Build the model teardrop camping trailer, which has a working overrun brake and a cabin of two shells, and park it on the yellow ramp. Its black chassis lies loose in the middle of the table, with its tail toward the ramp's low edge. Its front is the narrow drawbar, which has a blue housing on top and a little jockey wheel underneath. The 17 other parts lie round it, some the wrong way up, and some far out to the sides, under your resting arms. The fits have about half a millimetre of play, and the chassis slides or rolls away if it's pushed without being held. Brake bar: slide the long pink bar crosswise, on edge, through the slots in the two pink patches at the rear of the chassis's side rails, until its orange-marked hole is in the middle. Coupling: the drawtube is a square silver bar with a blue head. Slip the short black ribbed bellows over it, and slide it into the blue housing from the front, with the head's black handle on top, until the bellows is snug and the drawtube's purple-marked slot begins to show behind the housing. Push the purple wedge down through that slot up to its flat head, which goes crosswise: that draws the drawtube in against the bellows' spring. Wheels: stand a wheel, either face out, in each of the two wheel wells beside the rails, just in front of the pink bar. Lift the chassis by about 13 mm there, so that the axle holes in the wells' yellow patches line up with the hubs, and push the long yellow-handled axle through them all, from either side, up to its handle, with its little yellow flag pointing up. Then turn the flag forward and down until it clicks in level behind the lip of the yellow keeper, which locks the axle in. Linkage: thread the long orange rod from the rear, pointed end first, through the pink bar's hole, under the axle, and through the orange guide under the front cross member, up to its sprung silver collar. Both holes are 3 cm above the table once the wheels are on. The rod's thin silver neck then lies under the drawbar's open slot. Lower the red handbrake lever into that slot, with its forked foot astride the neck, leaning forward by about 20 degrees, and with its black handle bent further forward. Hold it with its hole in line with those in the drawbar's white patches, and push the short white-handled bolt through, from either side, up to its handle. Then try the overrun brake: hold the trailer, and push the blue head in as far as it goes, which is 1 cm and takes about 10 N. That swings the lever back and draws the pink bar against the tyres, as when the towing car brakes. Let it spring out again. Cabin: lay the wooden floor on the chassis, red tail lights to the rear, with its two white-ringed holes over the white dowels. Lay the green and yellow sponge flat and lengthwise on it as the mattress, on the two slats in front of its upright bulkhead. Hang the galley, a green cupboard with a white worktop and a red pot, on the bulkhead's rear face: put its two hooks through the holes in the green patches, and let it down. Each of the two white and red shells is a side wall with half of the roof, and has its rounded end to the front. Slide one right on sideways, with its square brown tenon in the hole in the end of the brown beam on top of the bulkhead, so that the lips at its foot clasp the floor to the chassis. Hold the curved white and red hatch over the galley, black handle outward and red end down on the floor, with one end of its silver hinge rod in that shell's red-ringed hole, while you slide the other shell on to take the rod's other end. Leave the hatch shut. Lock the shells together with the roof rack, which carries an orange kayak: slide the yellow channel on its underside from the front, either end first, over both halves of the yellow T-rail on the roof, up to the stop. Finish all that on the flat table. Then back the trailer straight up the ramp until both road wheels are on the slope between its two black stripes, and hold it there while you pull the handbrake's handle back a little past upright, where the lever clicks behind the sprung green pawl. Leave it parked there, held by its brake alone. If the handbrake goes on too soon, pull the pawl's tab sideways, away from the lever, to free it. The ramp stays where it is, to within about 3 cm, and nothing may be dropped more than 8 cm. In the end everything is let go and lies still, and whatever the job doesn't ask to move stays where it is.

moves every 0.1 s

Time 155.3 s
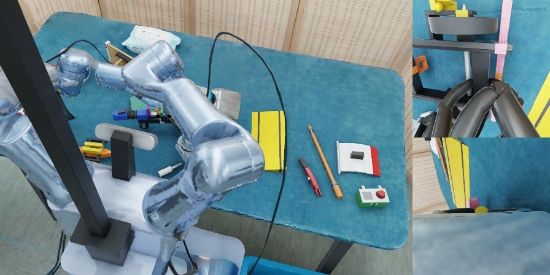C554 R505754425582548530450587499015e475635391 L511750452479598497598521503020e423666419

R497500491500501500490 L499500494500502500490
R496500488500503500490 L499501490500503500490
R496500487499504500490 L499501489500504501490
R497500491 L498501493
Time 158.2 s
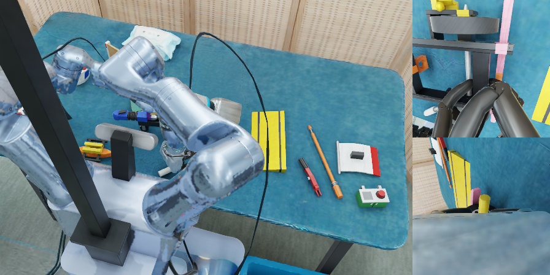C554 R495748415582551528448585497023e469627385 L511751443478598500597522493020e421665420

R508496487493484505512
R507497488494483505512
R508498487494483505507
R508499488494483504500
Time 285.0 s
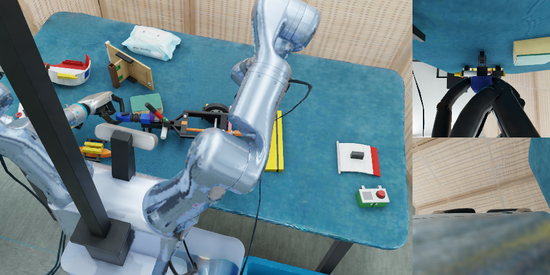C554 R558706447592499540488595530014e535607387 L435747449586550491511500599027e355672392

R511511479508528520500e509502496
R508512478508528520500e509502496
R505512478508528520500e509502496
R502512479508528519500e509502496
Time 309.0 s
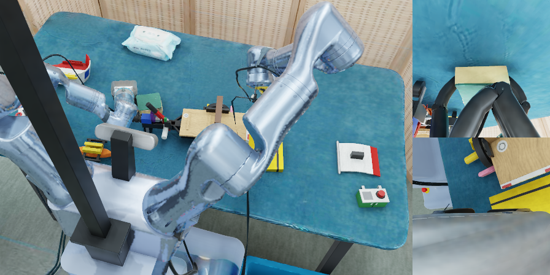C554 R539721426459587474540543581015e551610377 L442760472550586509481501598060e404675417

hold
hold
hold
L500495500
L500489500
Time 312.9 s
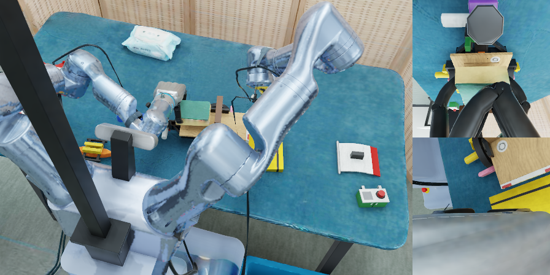C554 R539721426459587474540543581015e551610377 L482736445554584497510497599060e428665417

L501501498
hold
hold
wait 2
L502502499
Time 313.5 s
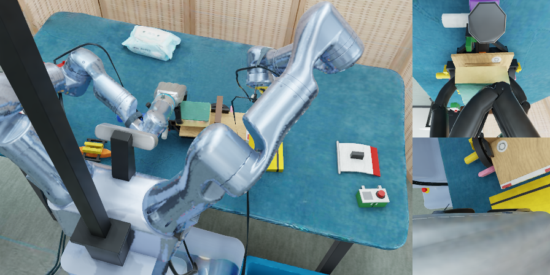C554 R539721426459587474540543581015e551610377 L482736445554584497511497599060e429664417

L504505499499499502500
L505506498498499503500
L506505498497499502500
L504504498e510493498
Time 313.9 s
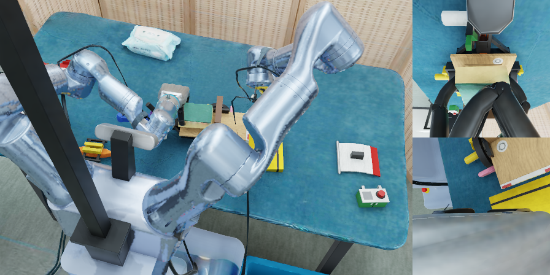C554 R539721426459587474540543581015e551610377 L484738444551586495509500600060e431664416

L503505498e509493498
L502506500
L502507501
L503508499
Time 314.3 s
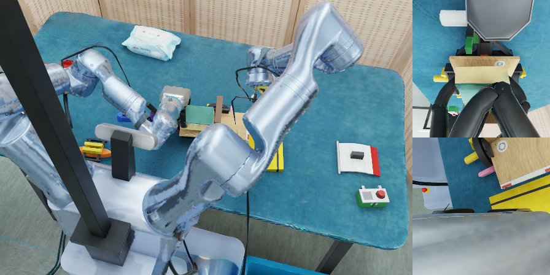C554 R539721426459587474540543581015e551610377 L485740444551586495509501600060e434663415

L503508499
L503508499e508497496
L502505500e508494498
hold
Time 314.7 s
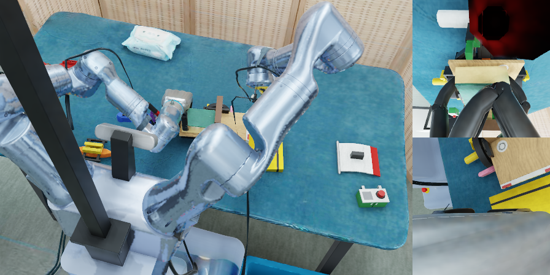C554 R539721426459587474540543581015e551610377 L486742444551586494509501600060e436662414

hold
hold
hold
R513498493504506499500
R526496485507511499500
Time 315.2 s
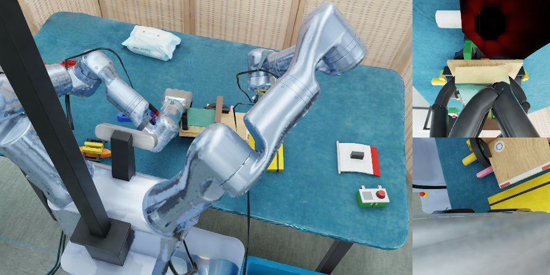C554 R541720425457588480545540580015e553610375 L486742444551586495509501600060e436662414

R527496484505509498500
R526499485506509499540
R528502484508511499540 Le506493500
R526503484505510498540 Le506491500
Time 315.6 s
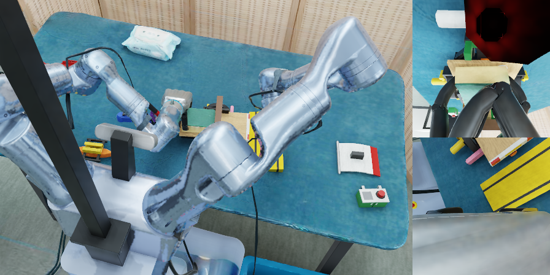C554 R553720418457590495557532576053e559612367 L486742444551586495509501600060e436661414

R524504485505509498540
R527505484507511499532
R525506483505510499516
R525507484505510499506
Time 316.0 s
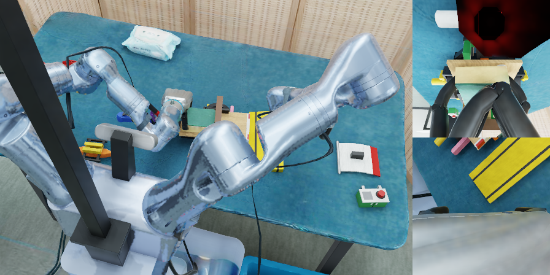C554 R562722413458590509568525569087e564616362 L486742444551586495509501600060e437660414

R527508483507511499500
R524508483506510498500 Le506492499
R524509483505509499500 Le507491499
R527510483507511499500
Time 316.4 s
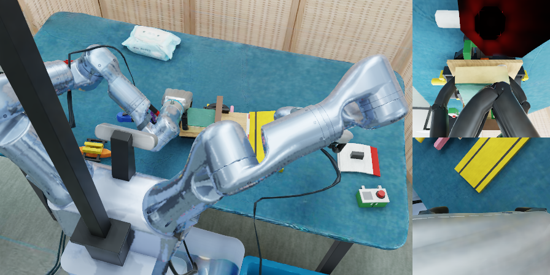C554 R573725407461589524578518560087e568622356 L486742444551586495509500600060e438658414

R526510483505510498500
R524511484505510499500
R528511485507511499500
R526510484506510499500
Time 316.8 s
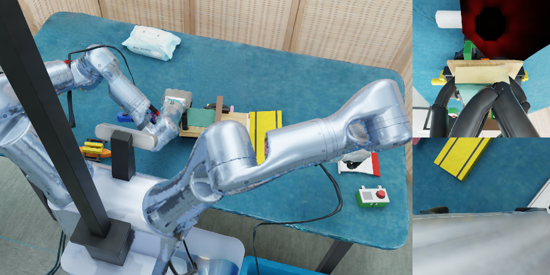C554 R583729401467587537586512549087e571629349 L486742444551586495509501600060e439658413

R524511484506510499500
R527513483507511499500 Le506493498
R525513484505510499500 Le506493498
R524513484505510499500
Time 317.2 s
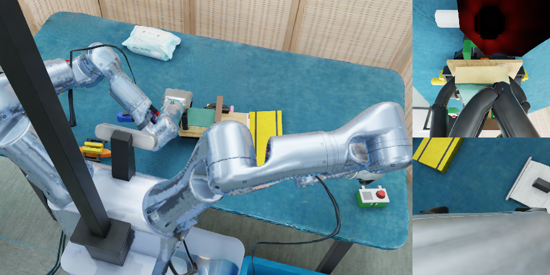C554 R593734395474583549593507537087e572636344 L486742444551586495509500600060e440656413

R526514484507511499500
R525514484506510498500
R524515485506510498500 L499500499500500500528
R526517485507511499500 L500500500500500500528
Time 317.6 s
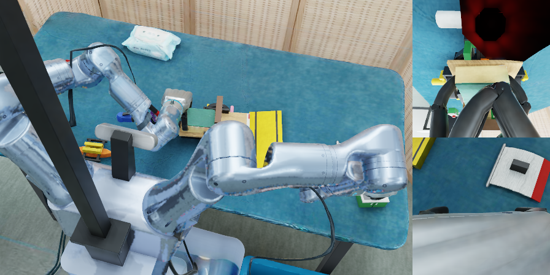C554 R604740389484578560597503523087e572644339 L486742444551586495509500600069e440656413

R521515486505509500500 L500500500500500500515
R518514489504508500500 L498496500500500500505e504491501
R516513491504507499500 L496492501e503488502
R515512490504506499500 L496491501
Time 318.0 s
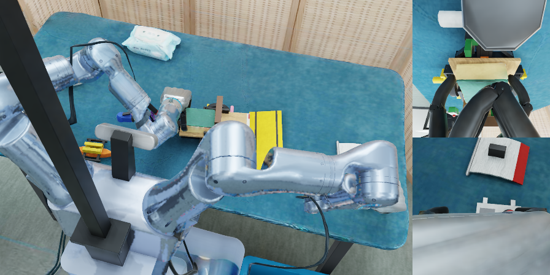C554 R612745385492574567599501511087e571651336 L485740444551586495509500600075e440653414

R509508494503504500500 L497495500
R507507496502503500500 L497494500
R506508496502503500500 L496492500
R506508495501503500500 L496491500
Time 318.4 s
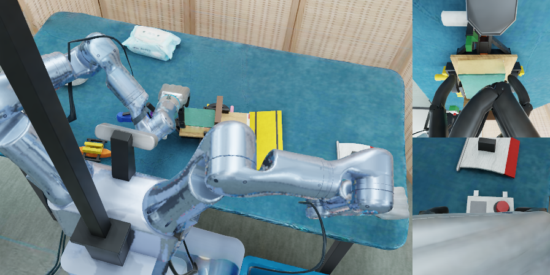C554 R615748383495572569600500507087e570654335 L484737444551586495510500600075e440651415

R505506497 L496493500
R505505498501502500500 L497494500
R504505497502502500500 L497494500
R504506497502502500500 L497494499
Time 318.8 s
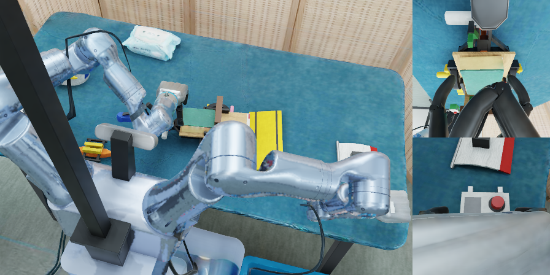C554 R617750382497571571600500504087e569657335 L483735444551586495510500600075e439649416

R504505497501502500500 L497495500
R502503499 L498497500
hold
hold
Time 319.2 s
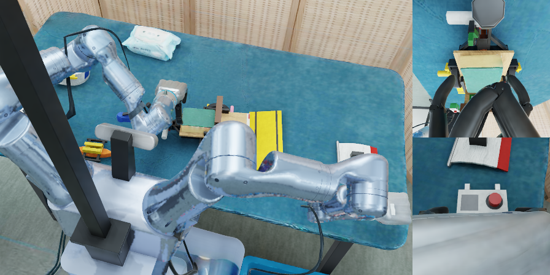C554 R617751381498570571600500503088e569658335 L482734444551586495509500600076e438648417

hold
R500507505
R500513512
R498512514
R498508510
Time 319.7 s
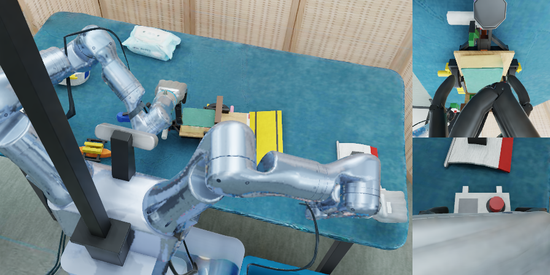C554 R617755385498570571600500503088e567662338 L482734444551586495509500600076e438648417

R500507507
R499507508
R499504505500499500490
R499501502500499500490
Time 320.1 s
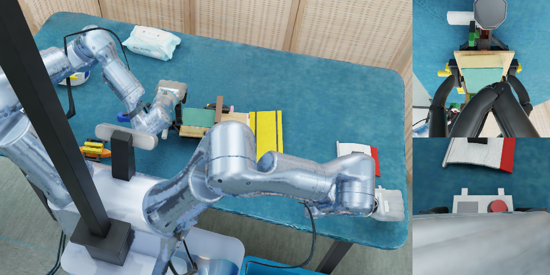C554 R617757387498570571600500503086e566664339 L482734444551586495509500600076e438648417

hold
hold
hold
hold
R500500500500500500460
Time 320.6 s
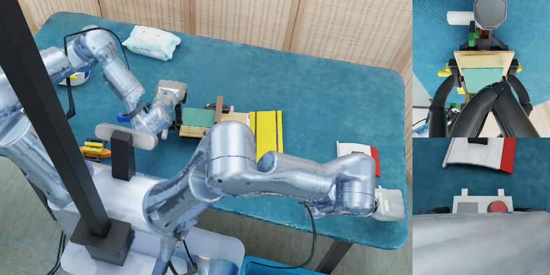C554 R617757387498570571600500503079e566664339 L482734444551586495509500600076e438648417

R500500500500500500460
R500500500500500500460
R500500500500500500460
R500500500500500500460
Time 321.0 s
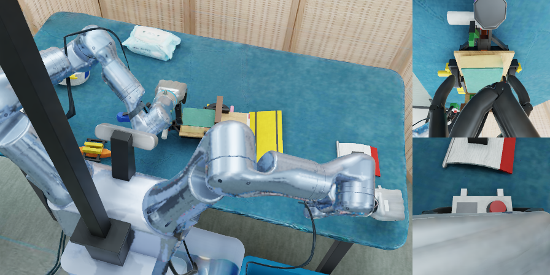C554 R617757387498570571600500503073e567663339 L482734444551586495509500600076e438648417

R500494500
R500489500
R502477499
R502468499
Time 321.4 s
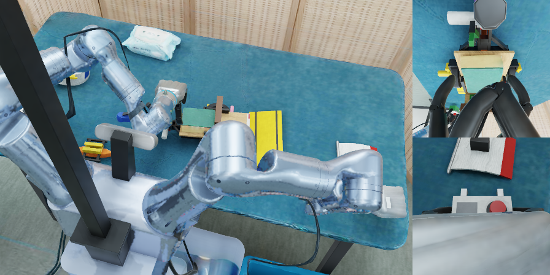C554 R617751387497570571600500504073e568659338 L482734444551586495509500600076e438648417

R503477500
R502492500
hold
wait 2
R487497508500495500490
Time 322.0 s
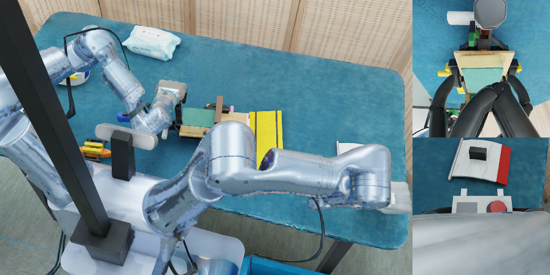C554 R616747387497570571600500504073e570655338 L482734444551586495509500600076e438648417

R474493515500489500490
R470491518500487500490
R472491517500487499490 L498497506
R471492518500487499490 L496494513
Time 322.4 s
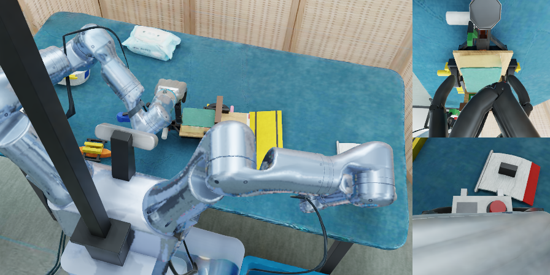C554 R605744394485570569598500521073e571652338 L481733446551586495509501600076e437647418

R471492518500487499490 L495492516500500499500
R471492519500487499490 L495494516500500498470
R471492519500487499490 L494495517500500499470
R471493519500487500490 L494496517500500499485
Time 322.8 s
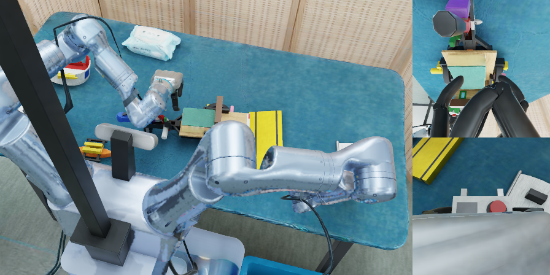C554 R593741401473571566592500539073e571651339 L479730452553585495509501600050e433644422

R471493518500487499490 L494496517
R470494519500486499490 L493497517500501499500
R471494519501487500490 L494497517
R470495518500487500490 L493498517500500498500
